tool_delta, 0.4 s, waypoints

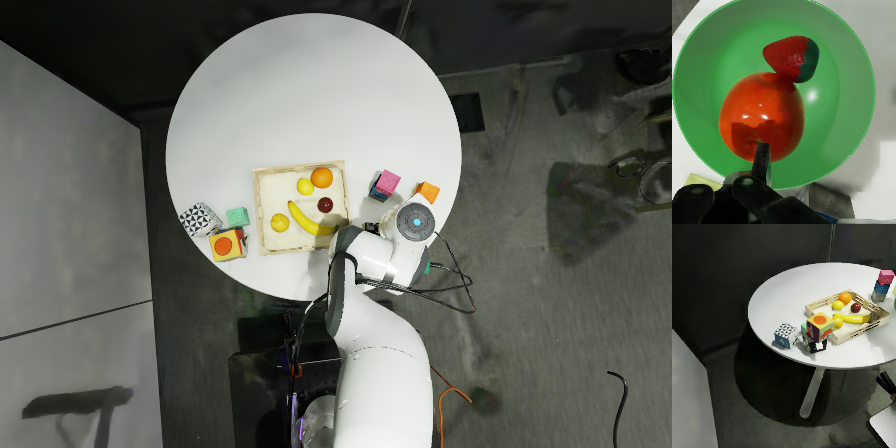R 150 875 65, 2 100 2, -100 2 7, 85. Camera 1020, 1 100 10, 100 -1 0

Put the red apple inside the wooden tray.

R499456523497502533501
